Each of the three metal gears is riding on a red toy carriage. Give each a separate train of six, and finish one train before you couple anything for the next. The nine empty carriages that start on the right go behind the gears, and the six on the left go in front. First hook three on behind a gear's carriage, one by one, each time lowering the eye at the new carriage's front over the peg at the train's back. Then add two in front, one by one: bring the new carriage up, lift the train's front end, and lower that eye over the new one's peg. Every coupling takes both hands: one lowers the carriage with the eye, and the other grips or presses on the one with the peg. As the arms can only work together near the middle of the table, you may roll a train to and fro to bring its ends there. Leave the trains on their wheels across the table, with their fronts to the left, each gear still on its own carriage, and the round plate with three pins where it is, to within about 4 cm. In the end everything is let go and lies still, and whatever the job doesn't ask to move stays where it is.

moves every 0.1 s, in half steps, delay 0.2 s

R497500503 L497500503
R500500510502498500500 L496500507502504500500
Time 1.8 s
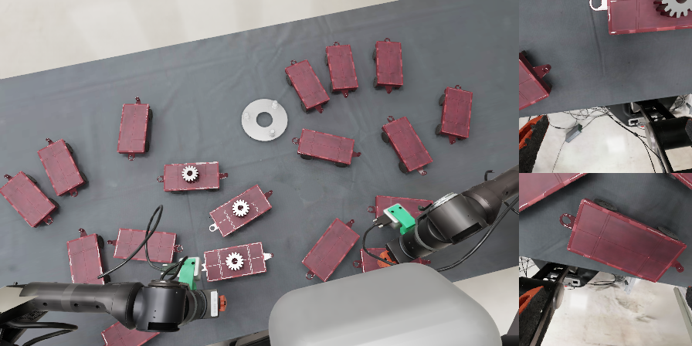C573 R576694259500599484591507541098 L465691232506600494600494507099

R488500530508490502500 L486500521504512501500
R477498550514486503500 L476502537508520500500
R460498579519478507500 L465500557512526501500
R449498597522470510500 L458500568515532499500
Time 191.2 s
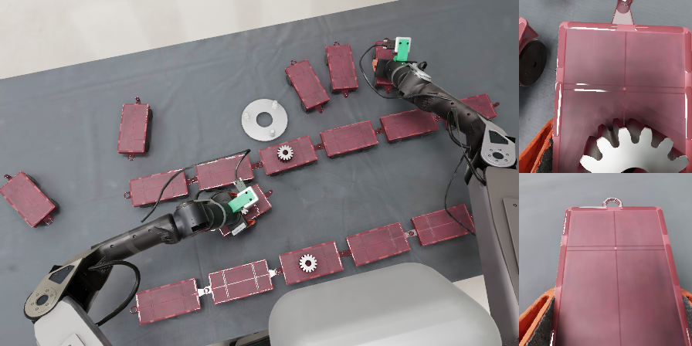C573 R595724405506564576600500492075 L487727291543587526554499416075

R502504499
R502504499
R502504499
R500504498
R500504498
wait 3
R500494498 L498494500
R501484496 L498488500
R487460486500494500490 L490482491500504500490
R478438480500488500490 L479474486502508500490
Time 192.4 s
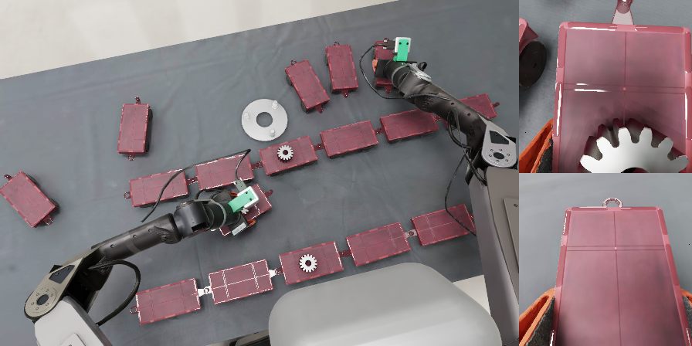C573 R595724405505564576600500493075 L487727291543586526554499416075

R461416459504476499490 L450474477502512500490
R452396445506468499490 L431478471502518499490
R442394428506460499490 L405484460500520498490
R438396419506458499490 L390488454500520498490
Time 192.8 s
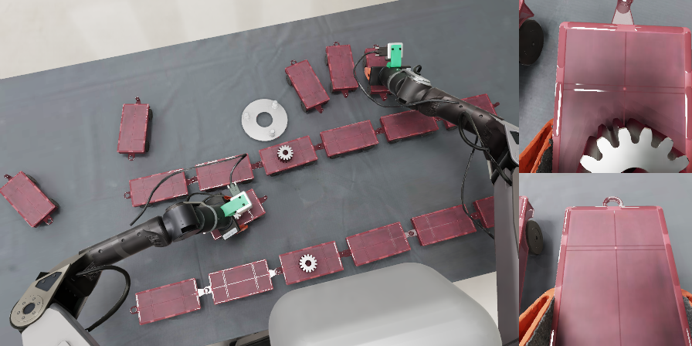C573 R585719394495567574600501506075 L481726286544587522547499412075

R429414410506456501490 L385488455502518499490
R422428409508454502490 L389490456502516499490
R420452408506454501490 L414494466500512498490
R416466407506454501490 L434498475500506500490
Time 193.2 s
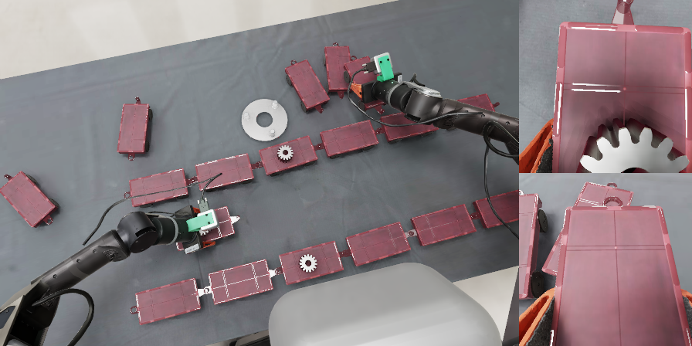C573 R569706375472567569593501537075 L461725276547587514529499404075

R412474404504454501490 L466504486
R408480399504452501490 L488508491
R405482400503452503490 L500506498
R403484400503452503490 L508502502
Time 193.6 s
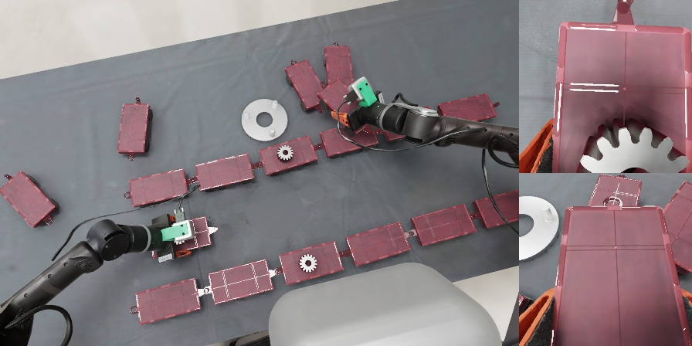C573 R551703354451566557576501565075 L448727271547588511525499403075

R401484399503452503490 L508500502
R392482393503450503490 L506500501
R391482393503448503490 L504498501
R391482391501448502490 L504498501
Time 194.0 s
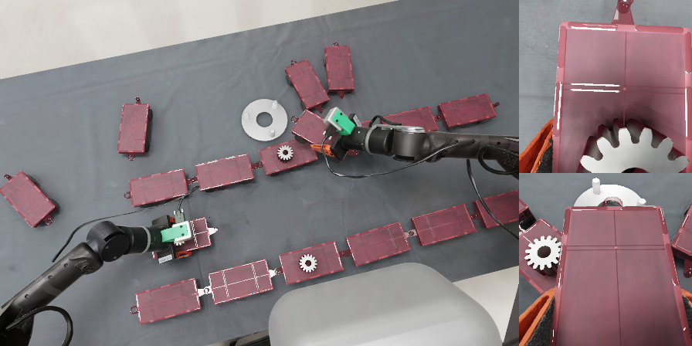C573 R535703333435566538551500586075 L448727271548587512525499403075

R391482391501450502490 L504498501
R389484390503450505490 L504498499
R388496388503448505490 L504498499
R388506386501448502490 L504498499
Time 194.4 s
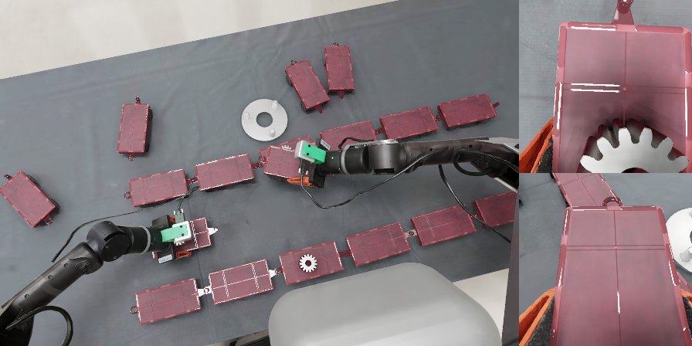C573 R516703312426566513519501598075 L448727271548587512525499403075

R396518396501454502490 L504500501
R405526402501458502490
R429536429501472502490
R448538450501484502490
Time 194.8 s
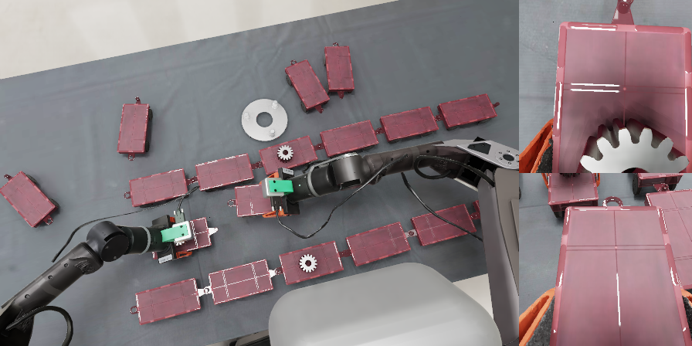C573 R500706293425565492489500599075 L448727271548587512525499403075

R473538475501492502490
R485534492
R491522502
R493510504
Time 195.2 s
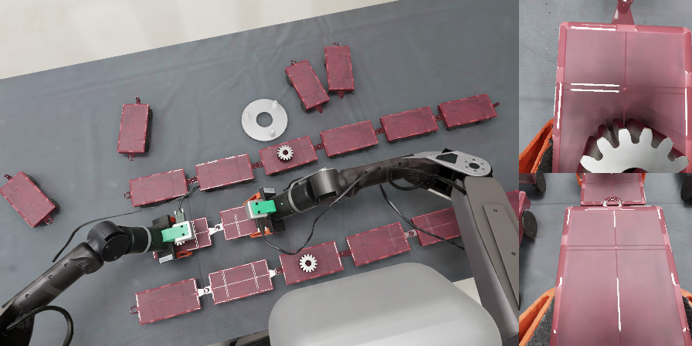C573 R491716281426565481476502597075 L449727271548587512525499403075

R492498506
R492490506
R490488506
R492486508
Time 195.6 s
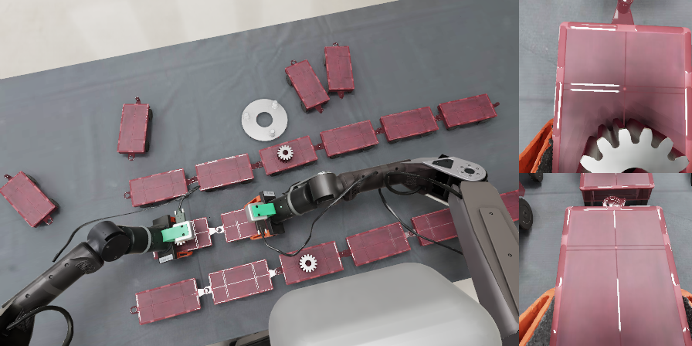C573 R491721281426565480476503597075 L449727271548587512525499403075

R492486508
R492486508
R492488506
R495492505
R499496504
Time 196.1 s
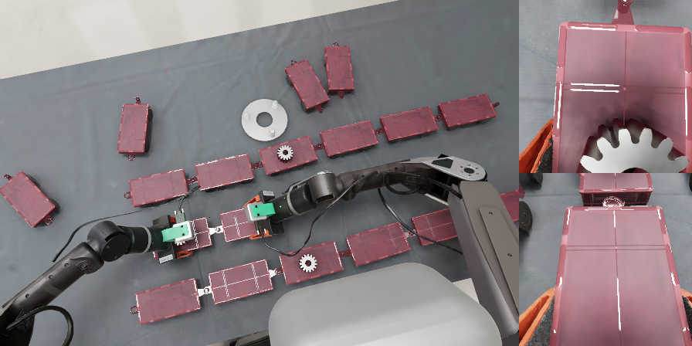C573 R490720281426564481476502597075 L449727271548587512525499403075

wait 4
R500500502
hold
R498502500
R496504501
R496508499
R497512497
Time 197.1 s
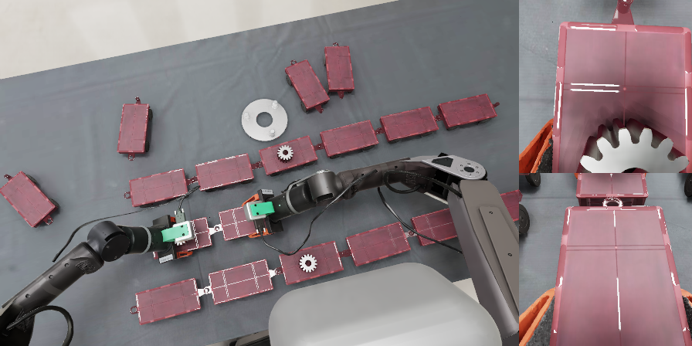C573 R489719282426564481476500597075 L449728271548587512525499403075

R497514495
R499514494
R498514491
R498514493
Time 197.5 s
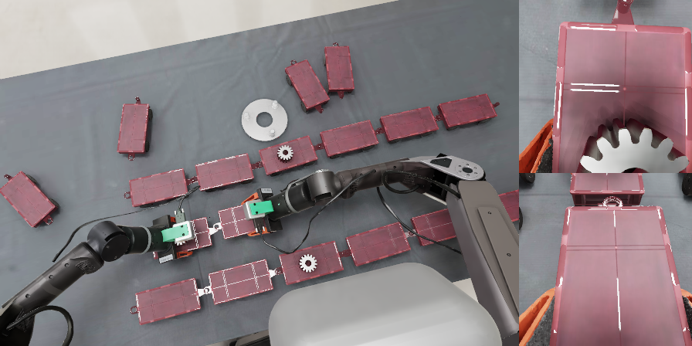C573 R489720283426564482476499597075 L449728271548587512525499403075

R499512494
R499508494
R501508494
R501504496
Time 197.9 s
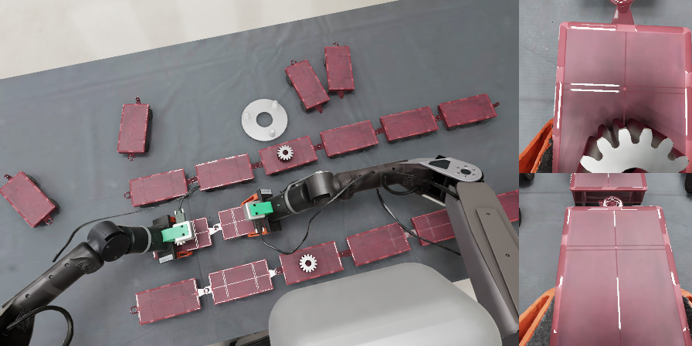C573 R489722283425564482476499597075 L449728271548587512525499403075

R501504496
R501504496
R501504496
hold
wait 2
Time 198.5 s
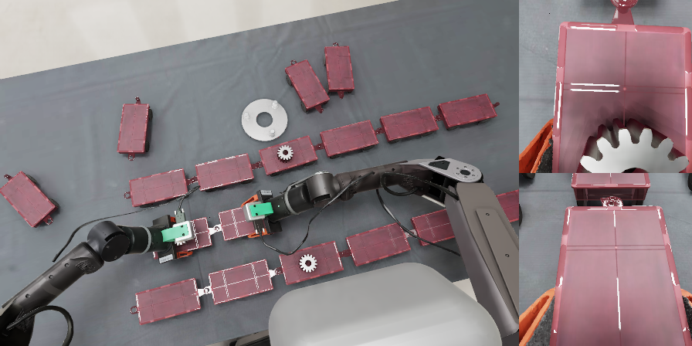C573 R489722282426564481476500597075 L449728271548587512525499403075

hold
R500506500
R500510502
R500512500
R499508498
R498504500
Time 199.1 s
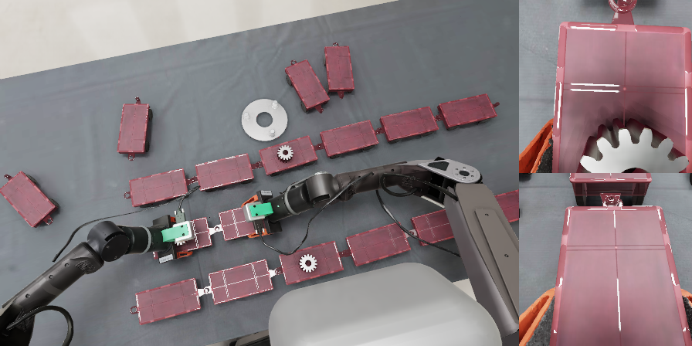C573 R489724282426565481476500597075 L449728271548587512525499403075

R499504498
R500504500500500500525 L498498500500500500525
R502502500500500498525 L498498500500500500524
R502492500500500500517 L500488500500500498517
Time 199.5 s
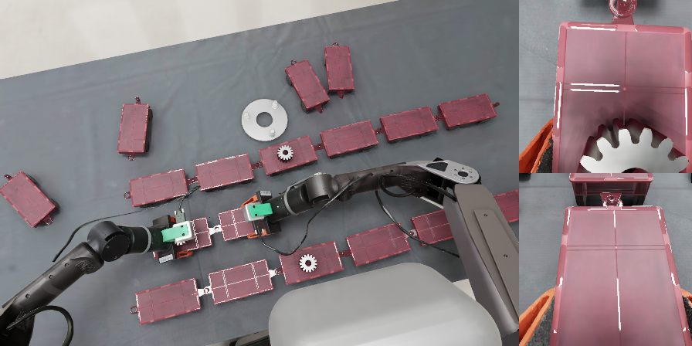C573 R489724282426564481475500597078 L449728271548587512525499403078

R500480500 L502480500
R504462507500504500500 L514466503
R509450515 L523458506
R524442545502514500500 L554458515
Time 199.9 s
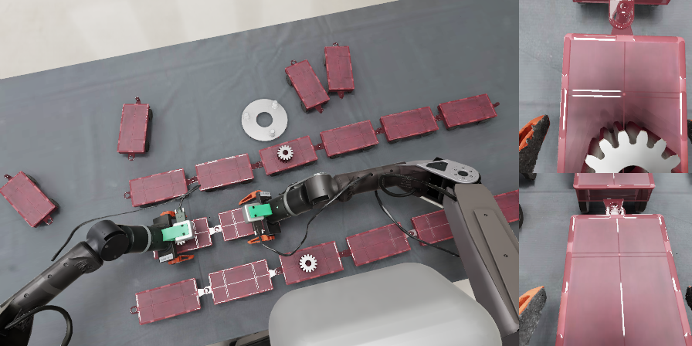C573 R488723281425564481475500597098 L450726272549586512524500403098

R541442574502528500500 L579464522
R563454612506540499492 L615478528
R577464632506548499492 L630490532
R584480644504554501495 L636496532500506500500
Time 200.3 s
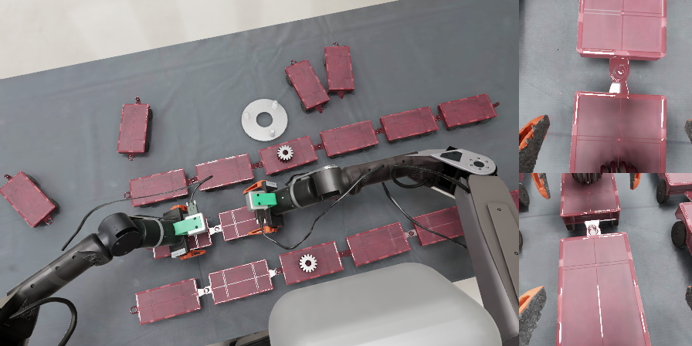C573 R491712289423563489488503599097 L460718275548587513527499404098

R588492645504556501500 L633496531500506500500
R588500643504556501500 L609496525500506498500
R590502644504556499500 L584498519
R589500641504556499500 L544500513
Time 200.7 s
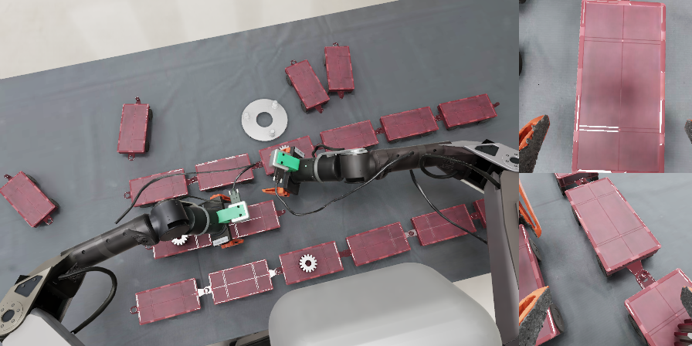C573 R503708311423562515520502598091 L482717281548587513527499404098

R589498641504556499500 L523500506
R587498639504554499500 L507500504
R587498639504554499500
R585496638504554501500
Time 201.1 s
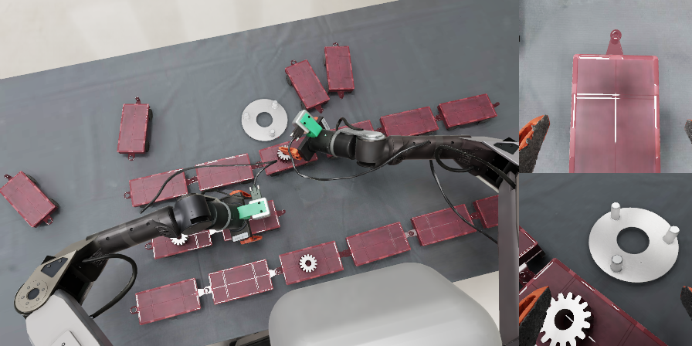C573 R520709341436561546560502580091 L494716283549586512524499403098

R582496636504554499500
R576496634504554499500
R567496630504554501500
R563504627504552499500
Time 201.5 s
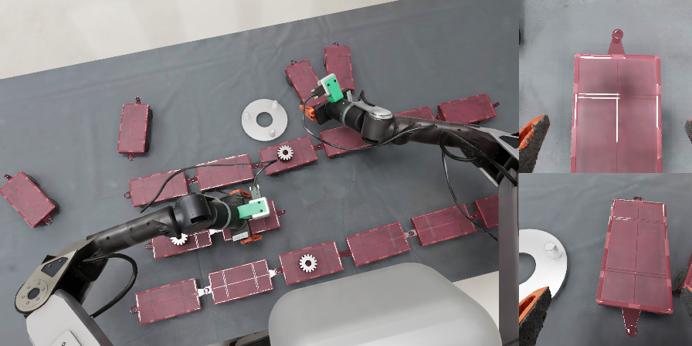C573 R536709365456561566584501555091 L494716283549586512524499403098

R561512622504550499500
R543518599504540501500
R526520577504530501500
R506518543502516500500
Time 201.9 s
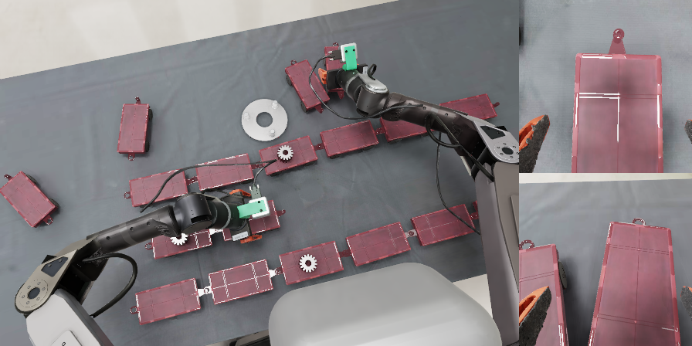C573 R554712394487559580599500516091 L494717284549586512524499403098

R493516519500508500500
R488510505
R496508499
R499504498
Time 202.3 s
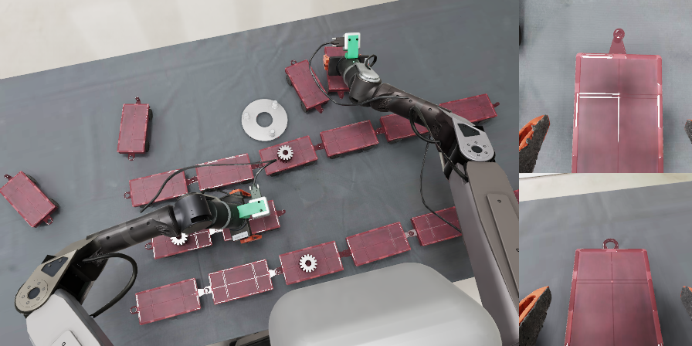C573 R557714403497557582600500504091 L493717284549586512524499403098

R502504499
R502504499
R502504499
R502502500
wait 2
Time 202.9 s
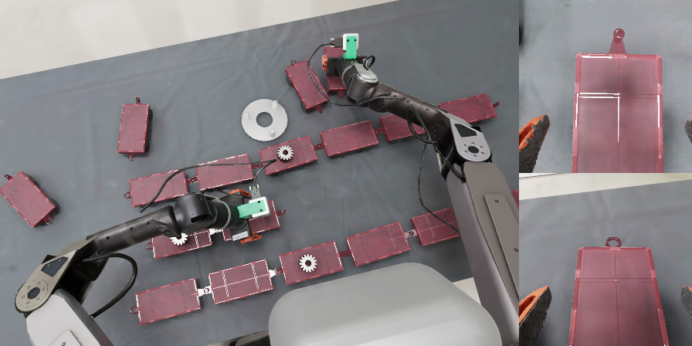C573 R556714403497558582600500504091 L493717284549586512524499403098

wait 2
R502506500 L500508498
R502512500 L498514500
R501524502 L499526498
R499532504 L499536496
R498536501 L501542494
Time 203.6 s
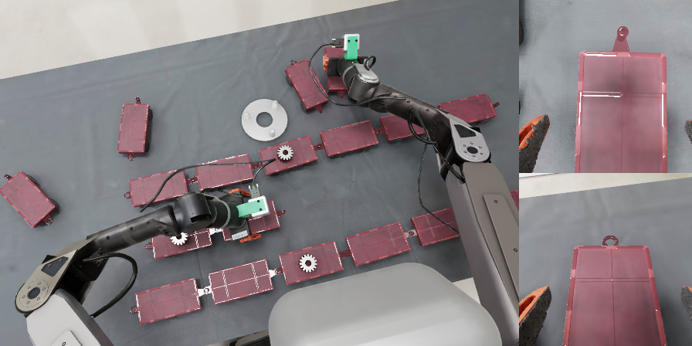C573 R557716403497558582600500503091 L493718284548587512525500403098

R494536499 L501540496
R493530496 L503530497500498500494
R493522496 L503522497500498500494
R492512498500500500490 L503512497500500498484
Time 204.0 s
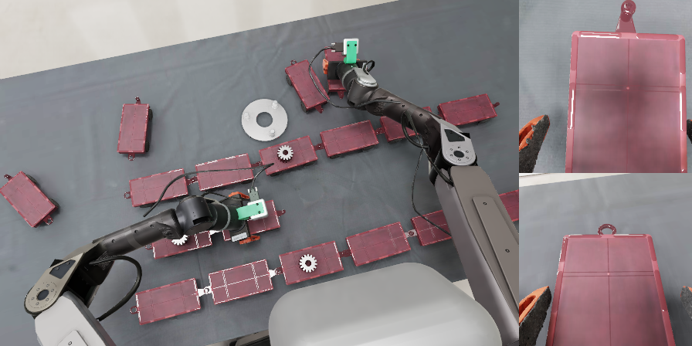C573 R558722404497558582600500503091 L492725284548587512525500403097

R494504499500500500490 L503508497500500498487
R494500499500500500475 L500504498500500498474
R498500500500500500480 L500504498500500500480
R498500500500500500488 L500504498500500500487
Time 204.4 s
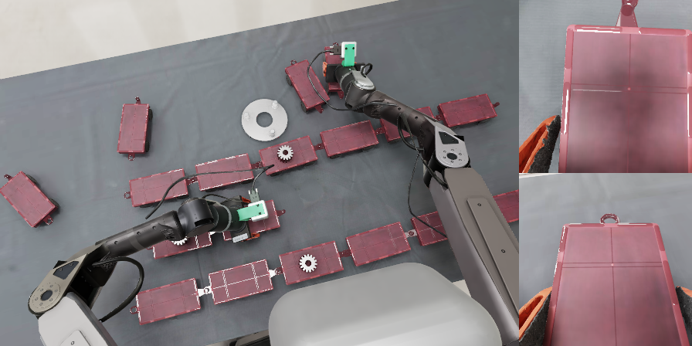C573 R558724404497558581600500503078 L493727284548587513526500403078

R498500500500500500488 L500504498500502500487
R498500500500500500488 L500504498500500500487
hold
hold
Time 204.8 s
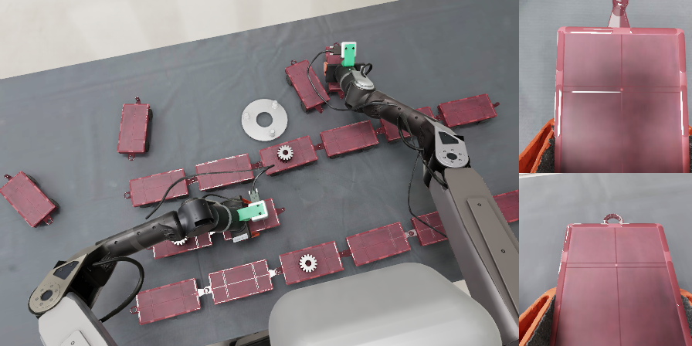C573 R558724404497558581600500503075 L493727284548587513526500403075

hold
hold
hold
hold
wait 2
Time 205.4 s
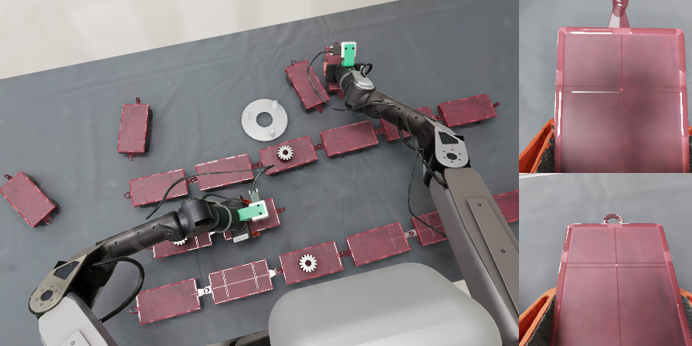C573 R558724403497558581600500503075 L493727284549586513526500403075

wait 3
R500490500
R500480500
R502460499500498500490
R510440500502496499490
R515420487504488499490
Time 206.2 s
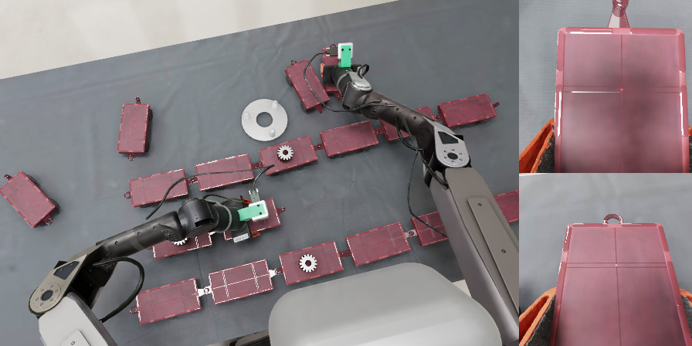C573 R554723402496559581600501505075 L493727284549586513526500403075

R514410468504480499490
R514414444504470499490
R515422430502464499490
R516442419502460499490
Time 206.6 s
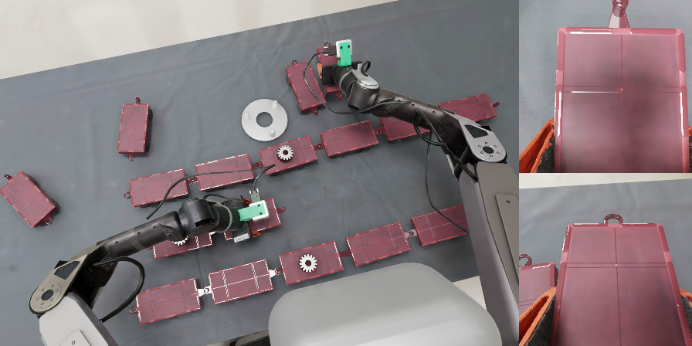C573 R550713396487559580599501515075 L493727284549586513526500403075

R514454417504458501490
R509472412502458500490
R508486409500458500490
R502496408500458500490
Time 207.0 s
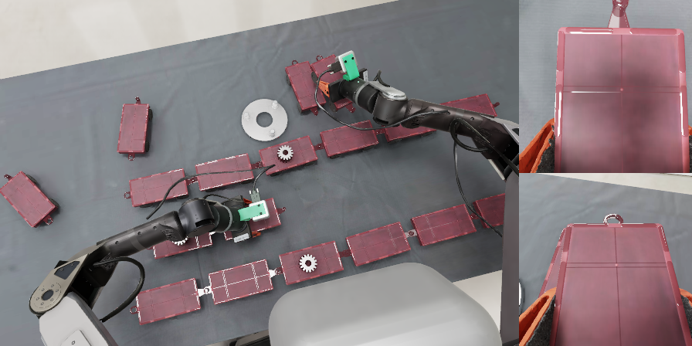C573 R546702376460558571588500548075 L493727284549586513526500403075

R501500405500458500490
R497500404500456500490
R495498404500456500490
R494498406500458500490
